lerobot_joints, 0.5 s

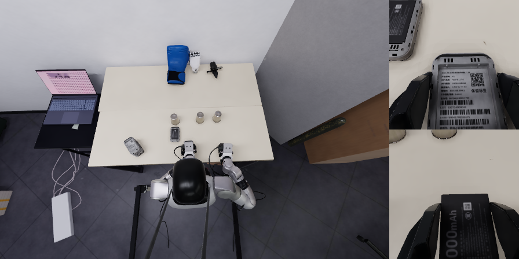R joints 20 -42 -4 -52 63 41 -40, 230 -210 69, 82 -7 -56, -8 -100 0, 48. L joints -15 6 -47 -19 -45 36 72, 262 13 20, 81 2 -59, 1 -100 -2, 63. Camera 0 -15 1006, 35 -2 -94, -6 -100 0
{"right_j1.pos": 19.8, "right_j2.pos": -42.4, "right_j3.pos": -3.8, "right_j4.pos": -51.6, "right_j5.pos": 63.3, "right_j6.pos": 40.6, "right_j7.pos": -39.7, "right_grip.pos": 59, "left_j1.pos": -15.2, "left_j2.pos": 6.3, "left_j3.pos": -47.4, "left_j4.pos": -19.3, "left_j5.pos": -44.5, "left_j6.pos": 36.0, "left_j7.pos": 72.3, "left_grip.pos": 77}

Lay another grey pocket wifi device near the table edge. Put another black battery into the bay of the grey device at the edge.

{"right_j1.pos": 19.8, "right_j2.pos": -42.4, "right_j3.pos": -3.8, "right_j4.pos": -51.5, "right_j5.pos": 63.3, "right_j6.pos": 40.6, "right_j7.pos": -39.7, "right_grip.pos": 46, "left_j1.pos": -15.3, "left_j2.pos": 5.9, "left_j3.pos": -48.1, "left_j4.pos": -19.3, "left_j5.pos": -44.2, "left_j6.pos": 35.6, "left_j7.pos": 72.0, "left_grip.pos": 63}
